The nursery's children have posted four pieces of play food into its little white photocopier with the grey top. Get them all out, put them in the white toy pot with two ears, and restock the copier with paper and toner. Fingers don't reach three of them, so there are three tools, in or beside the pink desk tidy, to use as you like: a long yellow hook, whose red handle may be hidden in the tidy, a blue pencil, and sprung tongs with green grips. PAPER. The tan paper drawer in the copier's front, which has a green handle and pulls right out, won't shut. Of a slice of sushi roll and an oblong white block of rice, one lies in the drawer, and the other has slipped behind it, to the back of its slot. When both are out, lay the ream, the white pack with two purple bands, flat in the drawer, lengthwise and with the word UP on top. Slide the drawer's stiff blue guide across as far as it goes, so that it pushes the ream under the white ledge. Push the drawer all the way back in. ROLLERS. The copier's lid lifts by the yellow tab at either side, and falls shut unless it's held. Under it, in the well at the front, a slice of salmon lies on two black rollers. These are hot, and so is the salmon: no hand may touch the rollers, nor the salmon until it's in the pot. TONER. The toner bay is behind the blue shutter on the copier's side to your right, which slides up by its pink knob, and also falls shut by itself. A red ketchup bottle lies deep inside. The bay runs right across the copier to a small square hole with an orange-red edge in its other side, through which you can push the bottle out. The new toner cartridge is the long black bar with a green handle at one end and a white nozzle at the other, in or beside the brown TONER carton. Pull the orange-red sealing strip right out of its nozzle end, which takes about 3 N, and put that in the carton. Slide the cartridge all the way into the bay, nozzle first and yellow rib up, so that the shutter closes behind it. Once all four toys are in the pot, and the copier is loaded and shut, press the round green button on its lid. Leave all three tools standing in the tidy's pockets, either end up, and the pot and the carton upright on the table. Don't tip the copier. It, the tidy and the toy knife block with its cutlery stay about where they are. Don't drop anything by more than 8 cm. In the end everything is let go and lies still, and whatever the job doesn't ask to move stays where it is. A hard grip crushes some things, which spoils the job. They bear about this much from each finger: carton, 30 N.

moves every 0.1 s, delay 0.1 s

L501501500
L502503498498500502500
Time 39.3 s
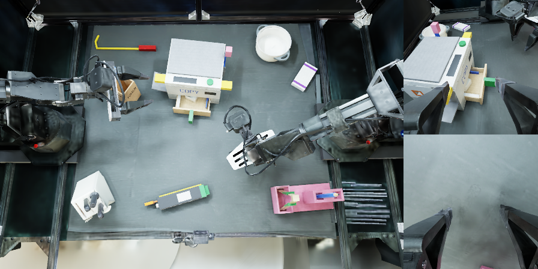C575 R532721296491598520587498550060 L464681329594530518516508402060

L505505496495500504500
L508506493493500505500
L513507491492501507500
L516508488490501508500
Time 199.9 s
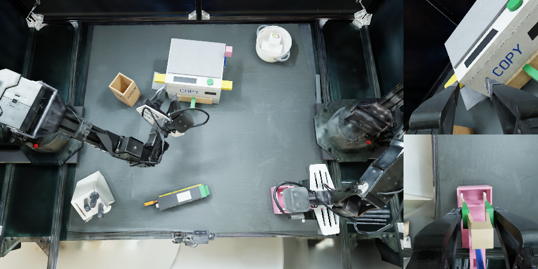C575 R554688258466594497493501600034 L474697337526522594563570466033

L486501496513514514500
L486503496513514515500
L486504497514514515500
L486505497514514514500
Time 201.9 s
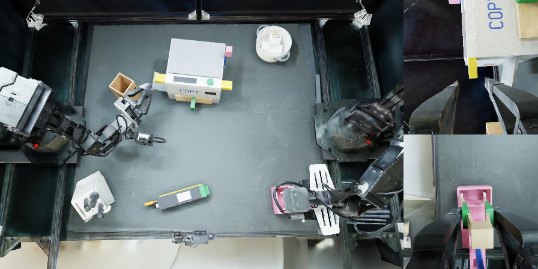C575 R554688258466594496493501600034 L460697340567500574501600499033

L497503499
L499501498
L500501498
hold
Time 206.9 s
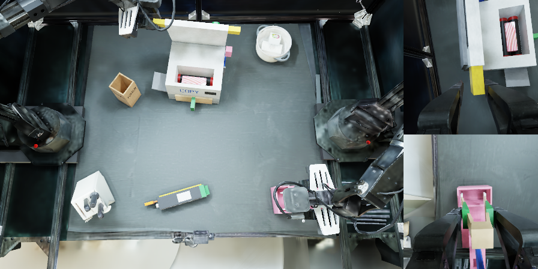C575 R554688258466594496493501600034 L469671373558581508489518402022

L506491509495500498500
L506490510495500498500
L506492511494500498500
L506491512495500498500
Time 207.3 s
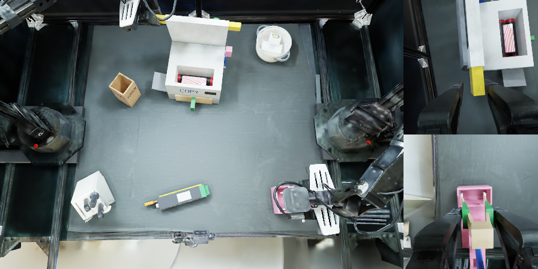C575 R554688258466594496493501600034 L469671375557582502489510401022

L505492510496500498500
L504492506
L504492504501500497500
L504492503502500497500
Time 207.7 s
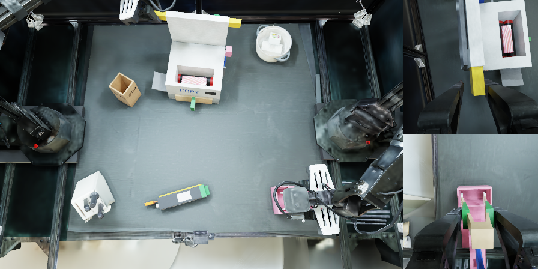C575 R554688258466594496493501600034 L469670377556583497489504401022

L505491503502499497500
L505493503502500497500
L504493503501500497500
L502494502
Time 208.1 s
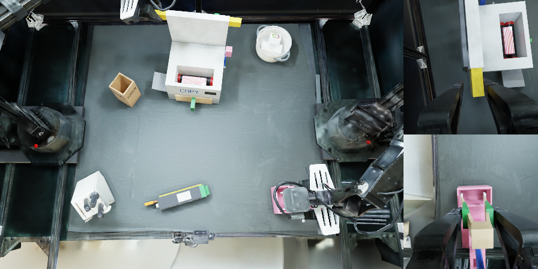C575 R554688258466594496493501600034 L470670377558582498489505401022

L501497501
L501498500
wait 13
R497499501
R488497503500501500500
R475493507500503499500
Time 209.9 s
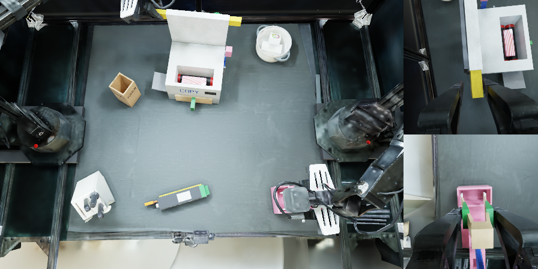C575 R554688258466594496492501600034 L470669378559581498489505401022

R461490514501505498500
R449488522501507497500
R440486531501507497500
R433485542500508497500
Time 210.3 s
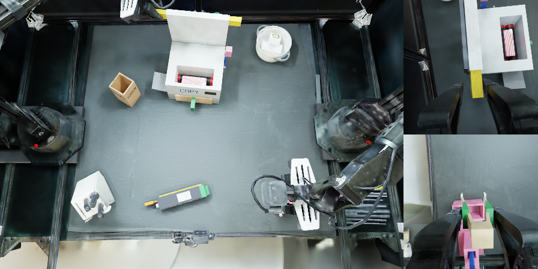C575 R541684262468595499496500600034 L470669378559581498489505401022

R428483554499508497500
R426483567498508498500
R429483579498507499500
R435484591498507500500
